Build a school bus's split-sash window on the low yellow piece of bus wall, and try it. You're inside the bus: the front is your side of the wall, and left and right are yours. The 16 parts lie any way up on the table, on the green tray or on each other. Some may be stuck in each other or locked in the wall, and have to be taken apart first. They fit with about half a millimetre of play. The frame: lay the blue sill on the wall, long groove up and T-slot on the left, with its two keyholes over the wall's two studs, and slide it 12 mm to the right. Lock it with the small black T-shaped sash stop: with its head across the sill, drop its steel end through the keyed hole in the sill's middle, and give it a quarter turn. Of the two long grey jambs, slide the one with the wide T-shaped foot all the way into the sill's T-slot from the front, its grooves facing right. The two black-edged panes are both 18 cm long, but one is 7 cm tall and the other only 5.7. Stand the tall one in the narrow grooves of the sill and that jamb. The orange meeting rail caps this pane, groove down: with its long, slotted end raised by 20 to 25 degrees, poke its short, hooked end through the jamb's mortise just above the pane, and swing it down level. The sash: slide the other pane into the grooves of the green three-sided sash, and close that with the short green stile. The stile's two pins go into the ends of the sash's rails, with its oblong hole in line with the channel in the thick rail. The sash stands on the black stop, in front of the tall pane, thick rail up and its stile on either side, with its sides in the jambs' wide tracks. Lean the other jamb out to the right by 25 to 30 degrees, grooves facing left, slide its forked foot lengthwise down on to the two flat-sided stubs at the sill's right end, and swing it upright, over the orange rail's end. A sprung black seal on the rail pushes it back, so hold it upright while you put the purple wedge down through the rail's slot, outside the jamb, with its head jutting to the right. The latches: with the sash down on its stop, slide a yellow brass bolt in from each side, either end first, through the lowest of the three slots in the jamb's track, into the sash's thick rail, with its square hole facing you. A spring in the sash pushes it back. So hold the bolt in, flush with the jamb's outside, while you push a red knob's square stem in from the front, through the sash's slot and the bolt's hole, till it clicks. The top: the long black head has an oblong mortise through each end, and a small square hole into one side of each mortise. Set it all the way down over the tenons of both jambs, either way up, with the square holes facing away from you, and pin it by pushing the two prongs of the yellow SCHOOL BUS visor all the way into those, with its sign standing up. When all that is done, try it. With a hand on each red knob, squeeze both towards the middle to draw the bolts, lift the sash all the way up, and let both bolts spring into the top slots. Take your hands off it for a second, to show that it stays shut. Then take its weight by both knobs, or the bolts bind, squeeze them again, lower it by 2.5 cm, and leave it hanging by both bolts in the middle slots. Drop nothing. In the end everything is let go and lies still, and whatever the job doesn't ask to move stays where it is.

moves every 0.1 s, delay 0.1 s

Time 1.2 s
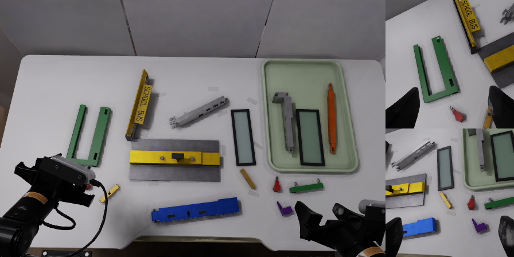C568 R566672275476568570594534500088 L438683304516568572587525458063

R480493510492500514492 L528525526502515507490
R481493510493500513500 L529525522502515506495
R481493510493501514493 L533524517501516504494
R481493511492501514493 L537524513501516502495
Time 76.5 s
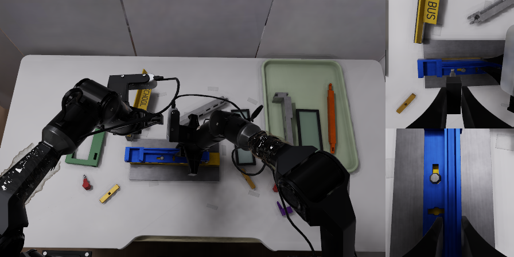C568 R494723320449586500500500600015 L470682322512598518599488498012

R501502499
hold
hold
hold
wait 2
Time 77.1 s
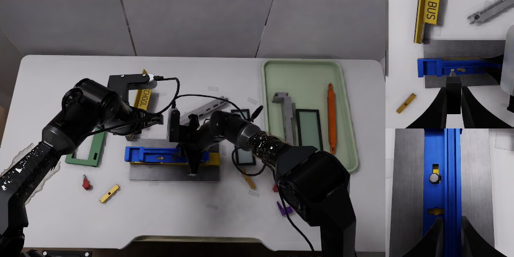C568 R494723320449586501501500600015 L470682322512598518599488498012

R504501499
R506501498
R508501497
R511501497
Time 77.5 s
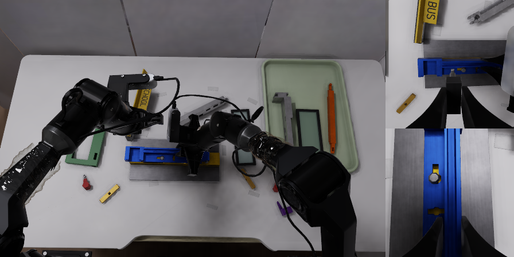C568 R495723320449586502502499600015 L470682322512598518599488498012

R512501498
R512501499
R512501499
R512501500
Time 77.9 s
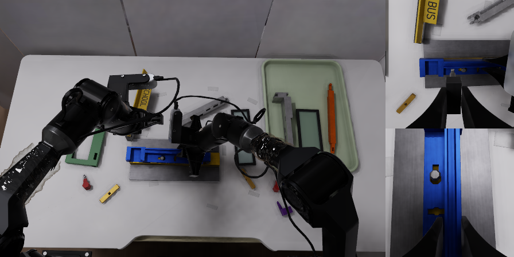C568 R495723320448585502502498600015 L470682322512598518599488498012

R512501500
R511501500
R511501499
R510501500
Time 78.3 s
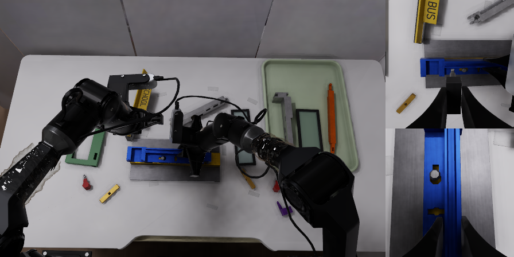C568 R496723320448585502502498600015 L470682322512598518599488498012

R509501500
R508501500
R508501500
R504500500
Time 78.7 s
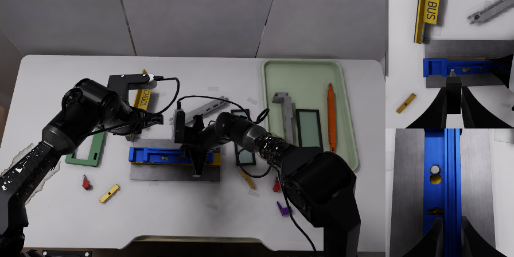C568 R497723320448586502502499600015 L470682322512598518599488498012

R503500499
R503500500
R503500500
R503500500
R503500500
R503500500
R502500500
hold
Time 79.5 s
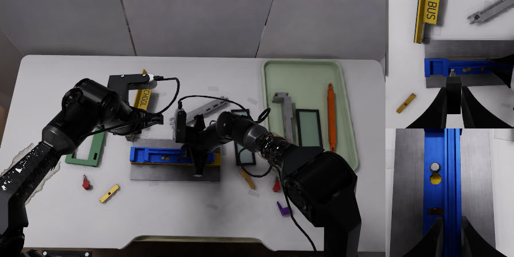C568 R498723320449586501501500600015 L470682322512598518599488498012

hold
hold
R500500500500499499514
R500500500500499499510
R500500500500499500507
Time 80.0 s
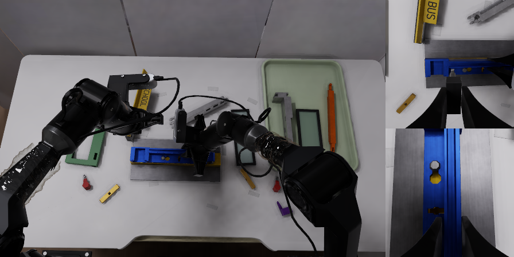C568 R499723320450587501501499600024 L470682322512598518599488498012

R497499498
R494499497
R494499496
R493498496
R493498496
R493498496
R494498496
R493499496
R494499496
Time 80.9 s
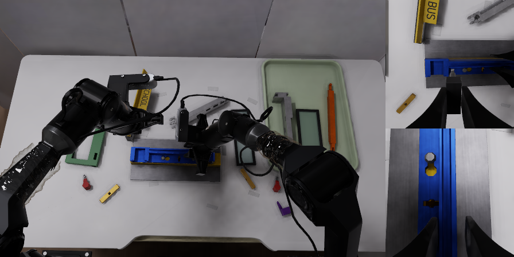C568 R500723321450587502502499600024 L470682322512598518599488498012

R494499496
R495499497
R495499497
R495499497
R495499497
R495499497
R496499497
R496499497
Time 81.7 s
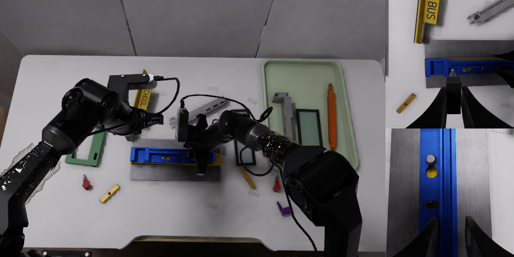C568 R500723321450586501502499600024 L470682322512598518599488498012

R497500498
R498500499
R498500499
R498500499
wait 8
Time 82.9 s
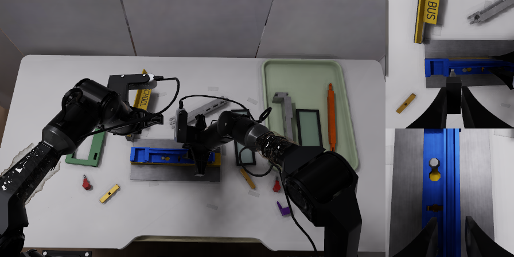C568 R499723320449586501501499600024 L470682322512598518599488498012

R505491501
R511483501501501500500
R515476501
R519473501
R529481508498508496500
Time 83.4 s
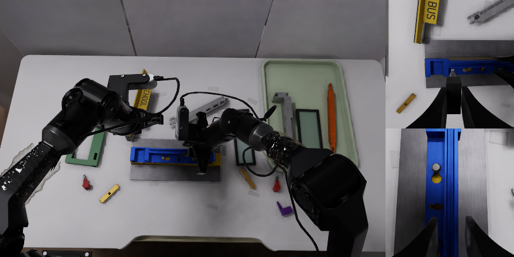C568 R500716321448585502500498600024 L470682322512598518599488498012

R537487515496514494500
R531494514496513495500
R532497517496516495500
R533499520495519495500
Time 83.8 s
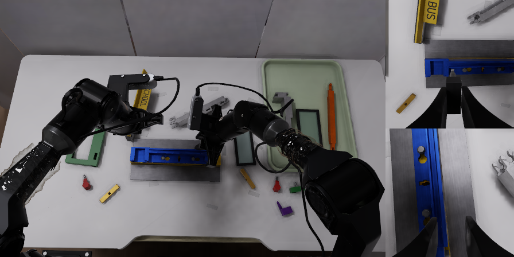C568 R509713324452587505512501599024 L470682322512598518599488498012

R533499521495520495500 L511491506502501498490
R532499521496519495500 L522483513505501496490
R530499519497517495500 L529476517506501495490
R528499518498517496500 L537479515505501495490
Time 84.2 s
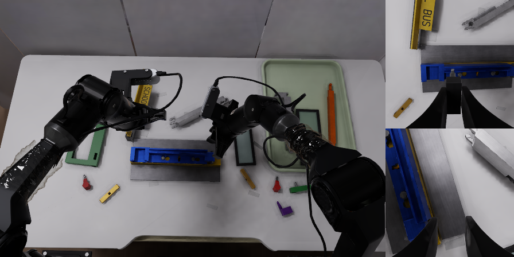C568 R519713330458590509534507594024 L474678326515596522599485497012

R529499518498517496500 L541485512504501495490
R528499518498517496500 L540490510503501496490
R529498518498517496500 L540499505501501497490
R530499518498518496500 L541506502
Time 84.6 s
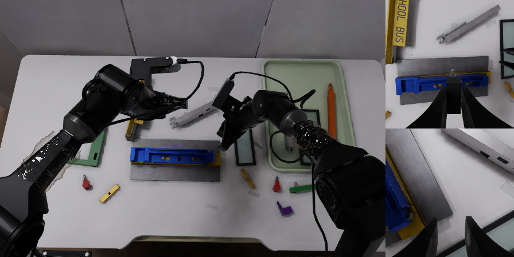C568 R527713334464592512550508586024 L488675330520595525598480495012

R529500516498517496500 L539510499499501499490
R530500516499517496505 L531519495497501501490
R531501516499517496505 L524527492495501503490
R530501515499517497500 L519530490495500504490
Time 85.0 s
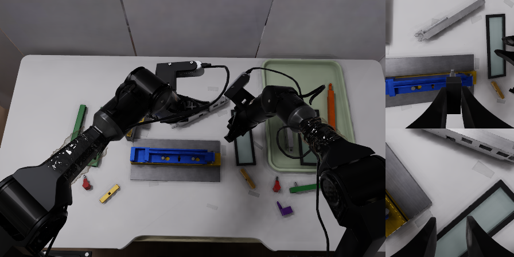C568 R535714338470594516565508576028 L498682328520596520598481495012

R531501515499517497500 L512533488494500505490
R531501514499517497500 L505534486494500506490
R530501514499517496500 L499536485494501507490
R531502513499517496500 L494537483493501508490
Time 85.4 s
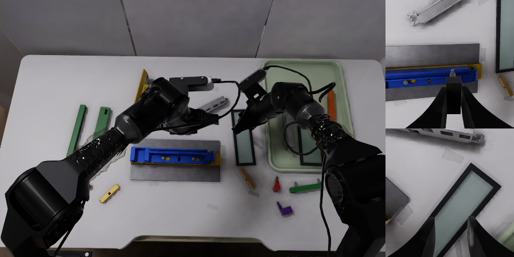C568 R544713341475595519578508563028 L500693323513598512599487496012

R532502513499518496500 L491537483493501508490
R532503512499517497500 L489535483494501508490
R536504513499520497500 L487532483494501508490
R541504514499522496500 L487529483495501507490
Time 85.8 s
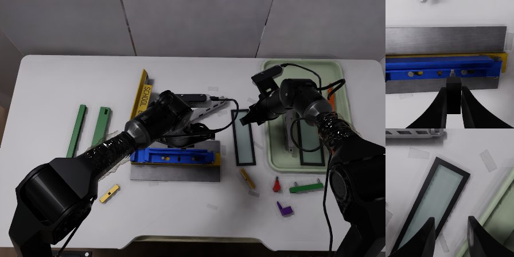C568 R552713345482596522588506547028 L496705317505600503600495496012

R545505514499525496505 L491518489497500505490
R544505514499524496505 L496509495499500503490
R533504510500518497500 L500502499
R529505508500515497500
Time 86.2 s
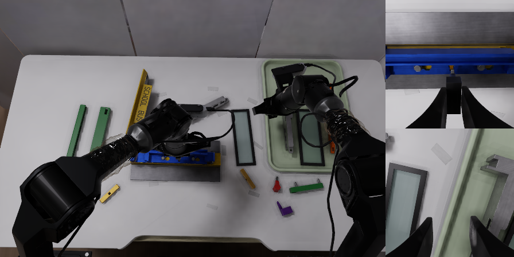C568 R564714348491597524597503523032 L494710314501600499600499497012

R526505507500513497500
R526505507501513498500
R524505507501512498500
R518504506501508498500
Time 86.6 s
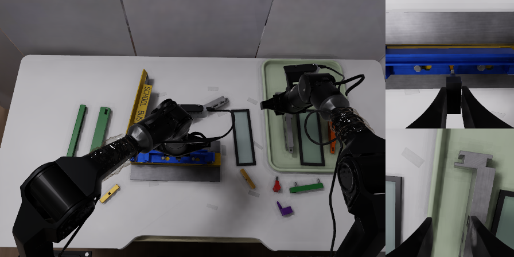C568 R570714349496597525599502511032 L494710314501600500600499497012

R515505506501506498500
R513505507501506498500
R513506507502506498500
R514507507502506498500
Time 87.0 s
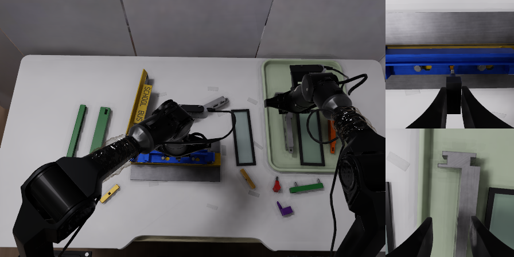C568 R573715350498597524600501505032 L494710314500600500600500496012

R514507507502506499500
R513506507502505499500
R510504506502503499500
R507503506502502499500
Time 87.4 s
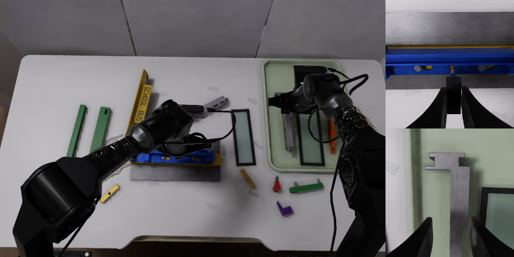C568 R575717350499597524600501501032 L494710314500600500600500496012

R506502506502501498500
R506502505
R506501505
R505501505
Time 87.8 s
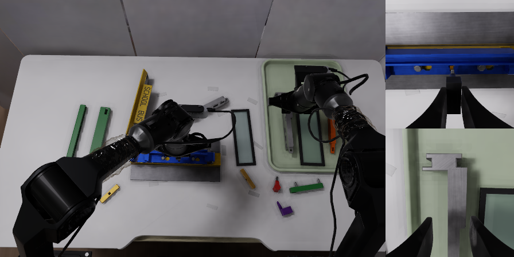C568 R576717350500597524600500501032 L494710314500600500600500496012

R505502505
R505502505
R505502504
R505502504
R505501504
R505501504
R505502504
R505502504
R505501504
R505501504
R505501504
R505502504
R505502504
R504502504
R504502503
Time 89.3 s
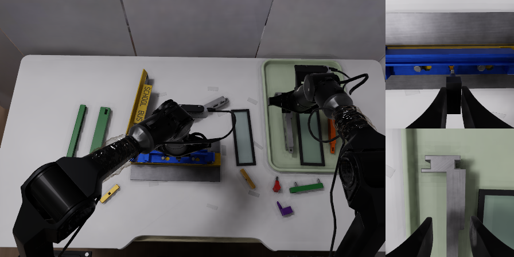C568 R576717351500597525600499501033 L494710314500600500600500496012

R503502503
R503501503
R503501503
R503501503
R503501503
R503502503
R503501503
R502501502
R502501501
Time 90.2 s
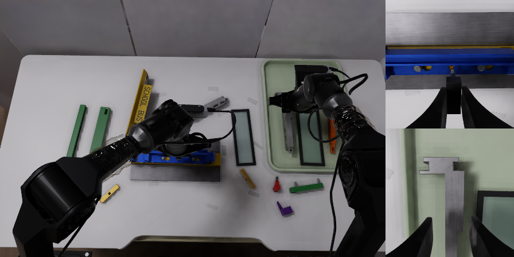C568 R577717351501597526600499500033 L494710314500600500600500496012

R502501501
R502500501
R502501501
R502501501
R502501501
R502501501
R502500501
R502500501
R502501501
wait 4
L500503501
L500506502
L499508503500501500490
L500506503
L499503503
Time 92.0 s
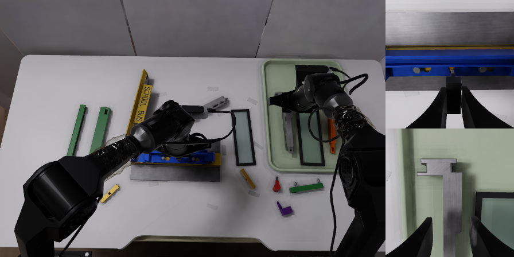C568 R577717351501597526600499500033 L494711314500600500600500496012

L499502502
L499501502
L499501502
L498501502
L499501502
L499501502
L499501502
L498501502
L498501502
L499501502
L499501501
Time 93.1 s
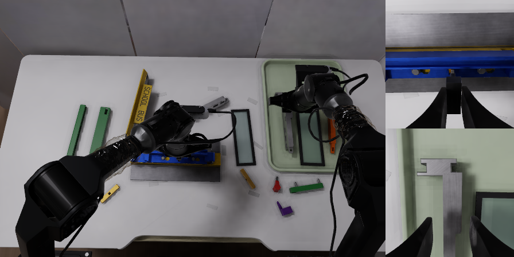C568 R577717351501597526600499500033 L495711315500600500600500496012

L498501501
L498501502
L498501502
L498501501
L498501501
L498501501
L498502502
L497504502
L498504501
L498503501
L498503500
L498502500
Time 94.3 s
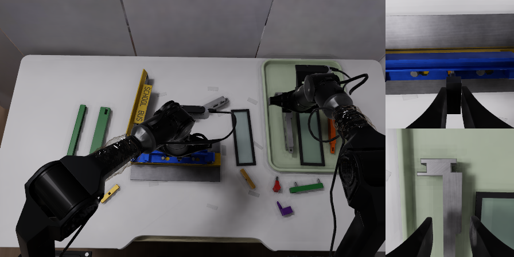C568 R577717351501597526600499500033 L495712315500600500600500495012

L498502500
L498502500
L498502500
L498502500
L498502500
L498502500
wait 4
L500502500
L499504500
L499506500
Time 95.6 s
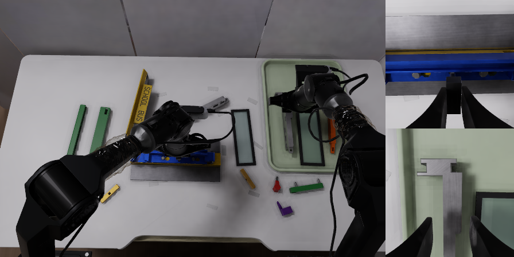C568 R577717351501597526600499500033 L494713315500600500600500495012

L500507500
L500508501
L500507501
L500505500
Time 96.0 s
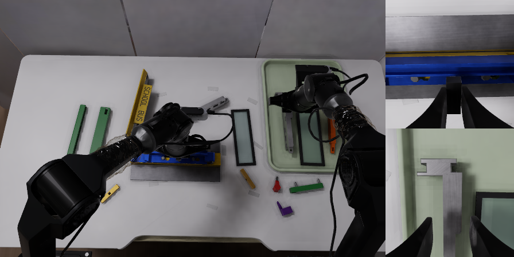C568 R577717351501597526600499500033 L494715315500600500600500495012

L500502500
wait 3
L500503500
L500506500
L500508500
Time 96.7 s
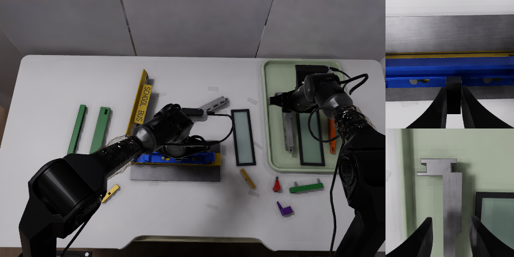C568 R577717351501597526600499500033 L494717315500600500600500495012

L500509500
L500506500
L500503500
hold
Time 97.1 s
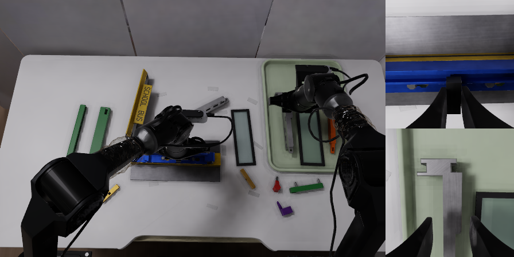C568 R577717351501597526600499500033 L494719315500600500600500495012

hold
R501508503 L500501500501507501490
R502516506501501500500 L500500500501515501490
R502514505 L500500500501514501490
R501514505 L499500501501514501490
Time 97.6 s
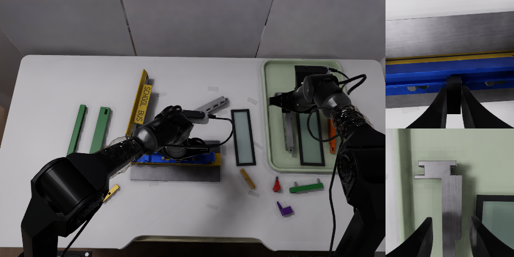C568 R577721353501596526600499500033 L494719315500600500599500485012

R500514504 L499500501501513501490
R500515504 L499500501501514501490
R500511503 L499500501501511501490
R500508503 L499500501501511500490
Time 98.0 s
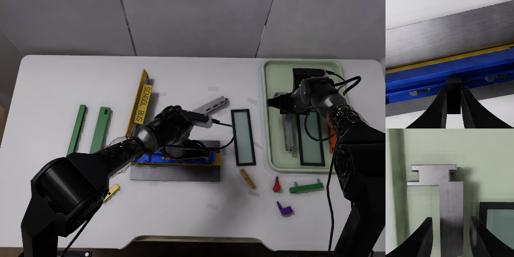C568 R577726354501597526600499499033 L494719315500600500596500473012

R500507504 L499500501500512500490
R500508504 L499500501501513501490
R501507503 L500500501501512501490
R500504502 L500500501500515500490
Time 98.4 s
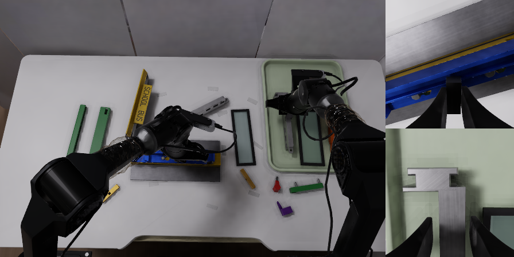C568 R577728354501596526600499499033 L494719315500600500592500461012

L499500501500519501490
R500499501 L499500501500522501490
R500497500 L500500501500523501490
R500498500 L500500501500524501490
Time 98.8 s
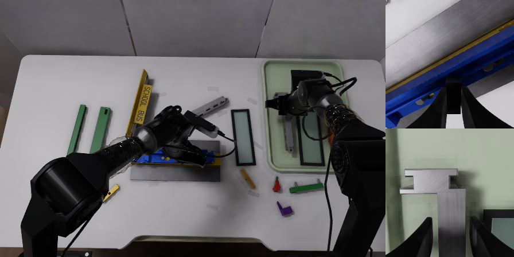C568 R577729355501596526600499499033 L494719315500600501581500442012

L500500501500524501490
R500498500 L500500501500524501490
R500498500 L500500501500523501490
R500498500 L500500501500523501490
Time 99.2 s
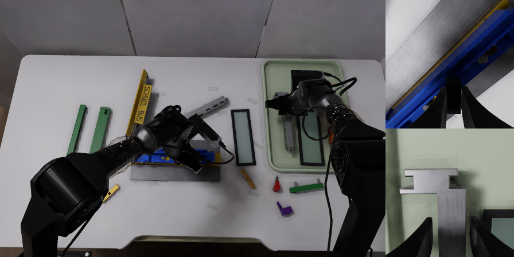C568 R577729355501596526600499499033 L494719316500600501563500422012

L500500501500523501490
L500500501500524501490
L500500501500524501490
L500500501500524501490
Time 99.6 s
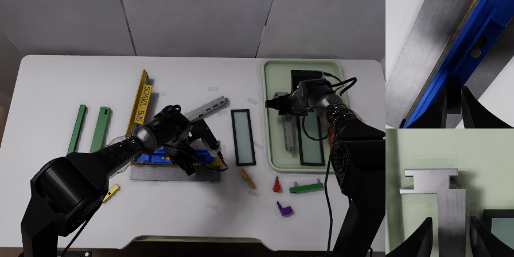C568 R577729355501596526600499499033 L494719316500600501541500409012

L500500501500523501490
L500500501500523501490
L501500501500523501490
L501500501500524501490
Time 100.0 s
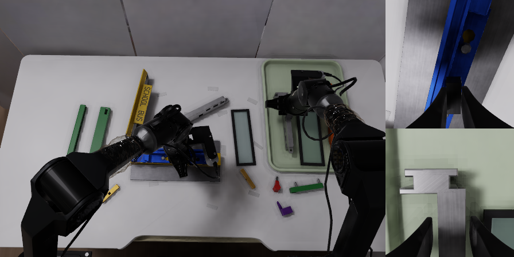C568 R577729355502596526600499499033 L494719316501600501516501401012

L500500501500524501490
L500500501500516501490
L500500500500508501490
hold
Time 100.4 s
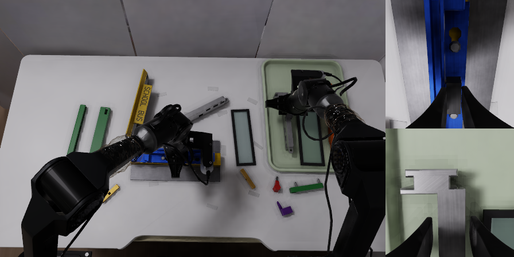C568 R577728355502596527600499499033 L494719316501600501496501400012

hold
hold
hold
hold
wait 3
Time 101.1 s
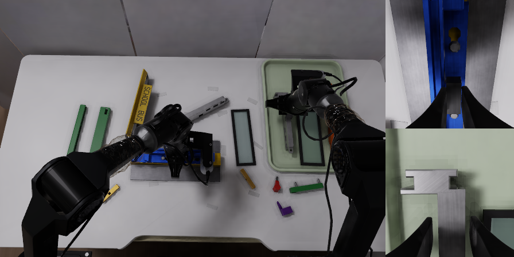C568 R577728355502596527600499499033 L494719316500600500496501400012

R500500500500500500467 L500500501500501500514
R500500500500500500467 L500500501500501500512
R500500500500500500480 L500500501500500500508
R500500500500500500480 L501498500
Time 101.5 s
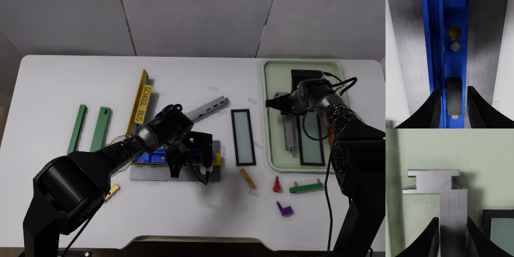C568 R577728355502596527600499499021 L494720317499600500495500400023

R500500500500500500480 L502496500
L502496500
L502496500
L502496500
L502496500
L502496500
L502497500
L502497500
L502497500
L501497500
L501497500
L501497500
L502498500
L502498500
L502498500
L501498500
L501498500
L501498500
L501498500
R500492500 L501488499
R500485500 L501478498
R500478499 L501471498
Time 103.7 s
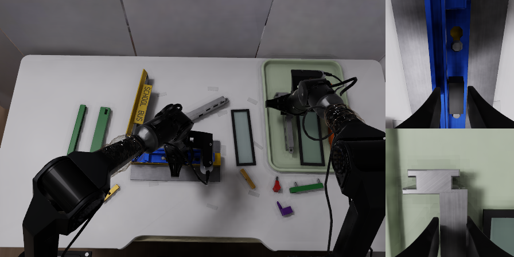C568 R577728354502597526600498499021 L494717317500600502495502400023

R500473501 L500469497
R496463503501502503490 L491482498495496500500
R493455503501504505490 L483494499493492500500
R490451502501505507490 L477503499491489499500
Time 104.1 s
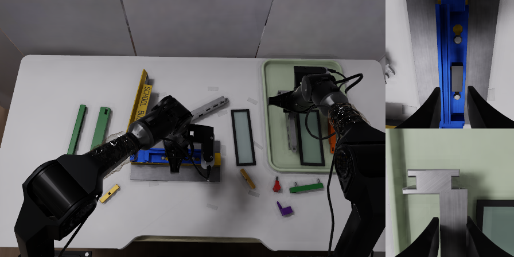C568 R577719354501597525600499498021 L493709318501600500499500400023

R482452498501508511490 L480503498491486498500
R475456494500510514490 L485503494491484496500
R476466494500509514490 L491501493492486496500
R471469492499510516490 L495500492492484495500
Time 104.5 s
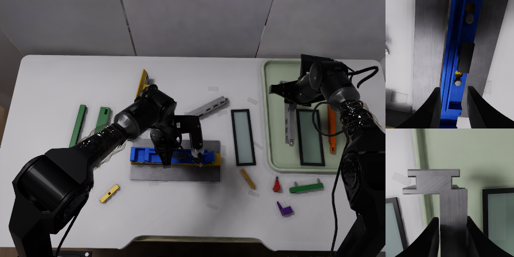C568 R572706352493597525599510488021 L487710319505600493514493401023

R466469491499511519490 L497499492491481495500
R472475494499508515490 L498499492493485496500
R469475493499508516490 L499498492492484496500
R465474490498509519490 L499497492492482495500
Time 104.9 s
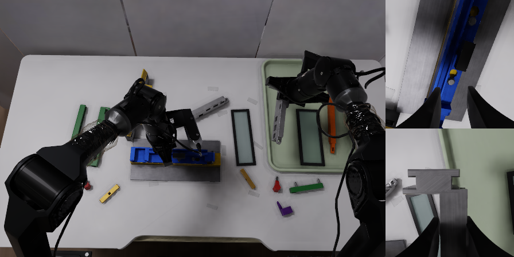C568 R564700350481595524594525478021 L486709319512599489530486406023

R459471488497511522490 L501495492491479494500
R456471486496511524490 L502494492490478493500
R456473485495510524490 L504493494490477492500
R457474485494510524490 L504492494490477492500
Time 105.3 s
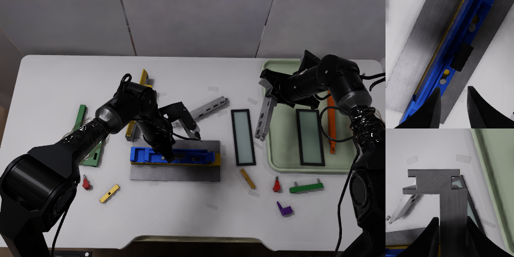C568 R553692347463589525582544465021 L486707318522596485549476417023

R458474485493510524490 L506490495490477492500
R459473486493510524490 L507490495491477492500
R460472486493510524490 L508489496491477492500
R461472487493510524490 L508488497490477492500
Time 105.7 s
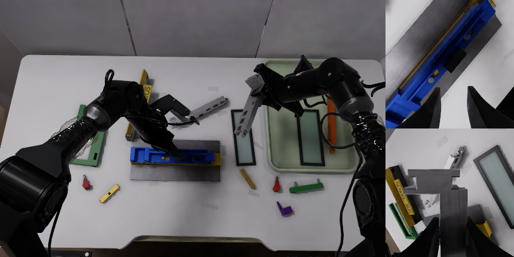C568 R541685343446580525565559452021 L487704317533593482566464434023

R463473488492509524490 L509487499490477492500
R465473489492510524490 L509486499490477491500
R468473490492510524490 L509486499490478491500
R470473491492511524490 L509485500490478491500
